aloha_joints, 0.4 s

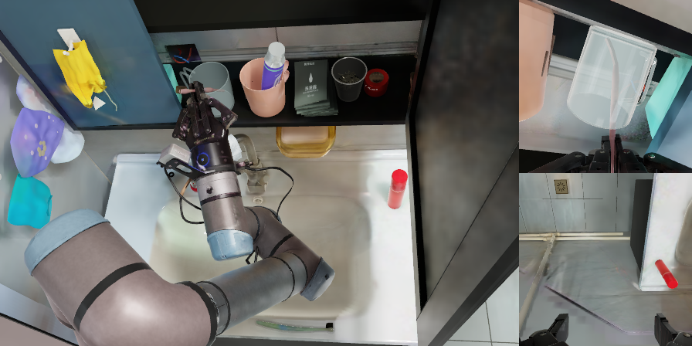R joints 44 -127 110 -94 -70 -41, 371 -367 427, 50 0 -87, 2 100 1, 88. L joints 49 -71 122 -261 -38 8, 584 256 435, 91 26 32, -16 94 -29, 6. Camera -1 -8 1181, 47 15 -87, 7 -99 -13
[0.858, -1.237, 2.124, -4.559, -0.656, 0.134, 0.07, 0.762, -2.224, 1.917, -1.634, -1.215, -0.709, 1.00]

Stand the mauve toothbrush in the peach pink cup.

[0.880, -1.283, 2.164, -4.502, -0.743, 0.146, 0.00, 0.762, -2.224, 1.917, -1.634, -1.215, -0.709, 1.00]
